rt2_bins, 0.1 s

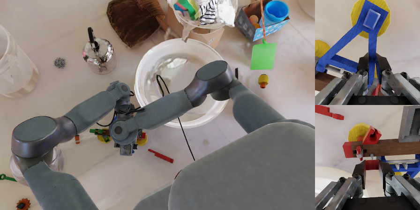R 350 76 146, 17 -10 -98, 50 86 0, 22. L 441 73 106, -3 1 -100, -9 -100 0, 11. Camera 110 68 1198, 28 -14 -95, -44 -90 0

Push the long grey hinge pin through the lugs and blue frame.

0 127 129 127 128 128 128 213 128 128 128 128 128 128 245
